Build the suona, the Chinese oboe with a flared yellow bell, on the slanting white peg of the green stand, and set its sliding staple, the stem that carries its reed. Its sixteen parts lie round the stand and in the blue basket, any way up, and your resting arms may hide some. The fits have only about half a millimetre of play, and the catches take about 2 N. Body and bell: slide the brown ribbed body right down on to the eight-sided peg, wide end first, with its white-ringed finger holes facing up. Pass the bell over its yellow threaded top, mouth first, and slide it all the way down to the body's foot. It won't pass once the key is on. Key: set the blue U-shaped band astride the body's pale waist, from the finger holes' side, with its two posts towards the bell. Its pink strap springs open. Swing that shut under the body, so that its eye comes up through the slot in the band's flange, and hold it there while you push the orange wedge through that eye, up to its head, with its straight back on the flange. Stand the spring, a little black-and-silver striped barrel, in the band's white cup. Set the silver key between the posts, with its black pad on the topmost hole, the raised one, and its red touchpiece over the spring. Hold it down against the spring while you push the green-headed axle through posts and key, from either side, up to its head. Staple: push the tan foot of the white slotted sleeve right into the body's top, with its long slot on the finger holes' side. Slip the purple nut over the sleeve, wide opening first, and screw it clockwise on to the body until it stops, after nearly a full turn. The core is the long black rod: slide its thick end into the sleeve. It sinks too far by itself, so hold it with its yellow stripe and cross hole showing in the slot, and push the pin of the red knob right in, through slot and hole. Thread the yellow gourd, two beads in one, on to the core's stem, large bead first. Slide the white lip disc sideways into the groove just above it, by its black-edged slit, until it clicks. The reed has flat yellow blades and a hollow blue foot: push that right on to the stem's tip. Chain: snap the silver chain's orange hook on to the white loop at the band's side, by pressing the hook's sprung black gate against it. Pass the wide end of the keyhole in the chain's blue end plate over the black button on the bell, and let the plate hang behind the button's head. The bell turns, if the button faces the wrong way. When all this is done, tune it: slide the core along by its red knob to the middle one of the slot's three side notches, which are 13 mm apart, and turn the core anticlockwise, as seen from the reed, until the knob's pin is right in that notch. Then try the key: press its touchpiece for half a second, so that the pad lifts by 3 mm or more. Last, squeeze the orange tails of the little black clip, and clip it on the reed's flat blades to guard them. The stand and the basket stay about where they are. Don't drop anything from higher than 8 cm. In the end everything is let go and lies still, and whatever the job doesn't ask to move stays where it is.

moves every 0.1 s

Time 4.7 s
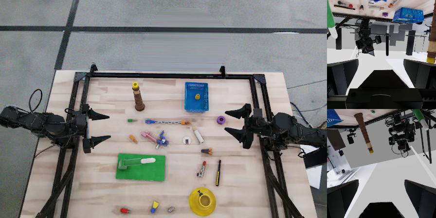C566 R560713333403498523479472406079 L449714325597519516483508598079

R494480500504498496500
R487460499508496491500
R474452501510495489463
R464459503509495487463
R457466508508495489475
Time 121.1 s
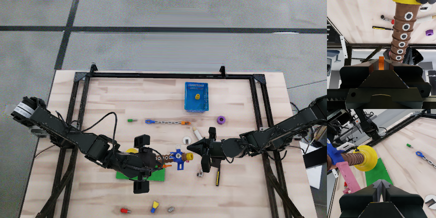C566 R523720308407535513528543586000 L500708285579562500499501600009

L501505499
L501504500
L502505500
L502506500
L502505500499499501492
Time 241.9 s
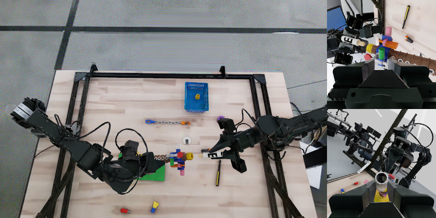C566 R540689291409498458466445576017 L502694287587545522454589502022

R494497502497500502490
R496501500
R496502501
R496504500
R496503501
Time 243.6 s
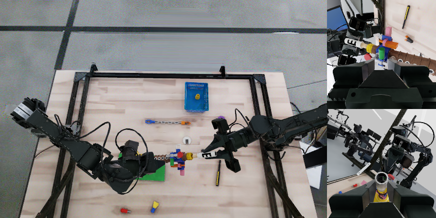C566 R535691292410496456465446577017 L502694287587545522454589502022

R497502500
R497503500
R496502500
R496503501
R497503500
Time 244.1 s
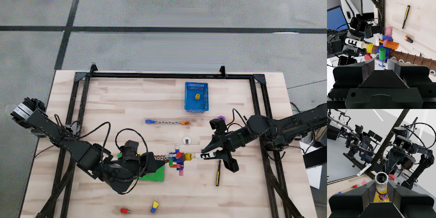C566 R534691291411495455465445576017 L502694287587545522454589502022

R497504500
R495504501
R496504501
R498503501
R499503500
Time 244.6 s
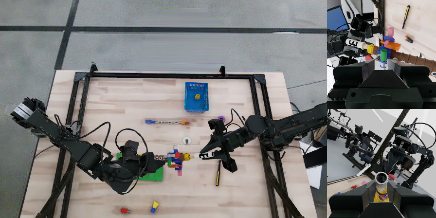C566 R533691291411494455465445576017 L502694287587545522454589502022

R499503501
R499503501
R499503501
R499503500
R499503500
R500503501
R499503501
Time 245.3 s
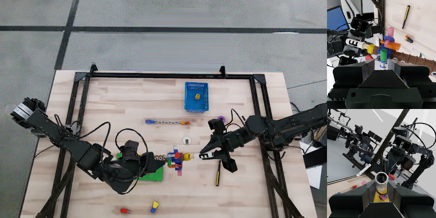C566 R533691291411494455465445576017 L502694287587545522454589502022

R499504501
R499504501
R499503501
R499504501
R500501500
R502499500
R503498499
R503496499
R502494499
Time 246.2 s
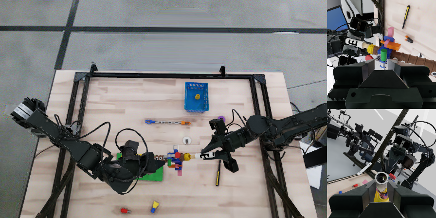C566 R534691291411496455464446576017 L502694287587545522454589502022

R502494499501500500490
R500497500
R499499500
R498501500
R497501500
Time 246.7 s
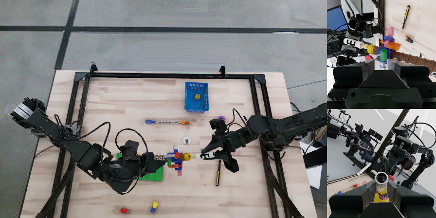C566 R533690291411497455464445576017 L502694287587545522454589502022

R498501501
hold
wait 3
R499499499
R498500499500501501490
R498501500
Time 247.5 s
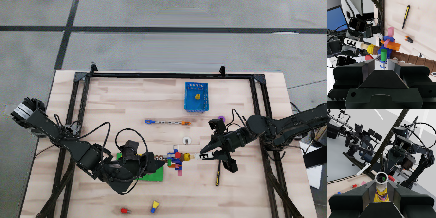C566 R533690291410496456465445576017 L502694287587545522454589502022

R498501501
R498502500
R497502500
R497502501
R497502501
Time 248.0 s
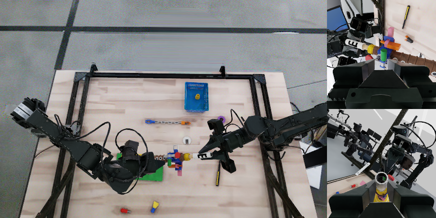C566 R531691291410496457466445576017 L502694287587545522454589502022

R498502500
hold
hold
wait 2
R499501500
R498502500500501500490
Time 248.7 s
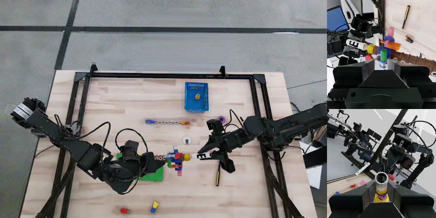C566 R531691291410496456466445576017 L502694287587545522454589502022

R498502500
hold
R498502500
R498502500
hold
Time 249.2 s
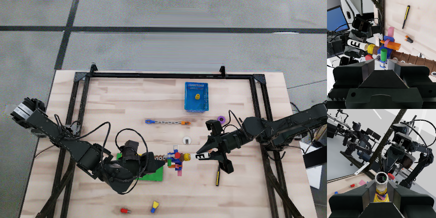C566 R530692291410496457467445576017 L502694287587545522454589502022

hold
hold
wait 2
R498501501
R496503500
R497503500
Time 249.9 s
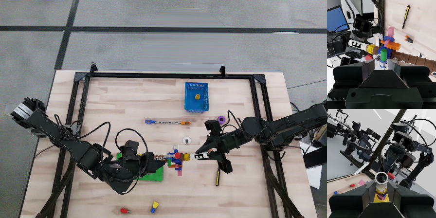C566 R529693291410496457467445576017 L502694287587545522454589502022

R497502501
R497502500
R496502500
R497502500
R498502501
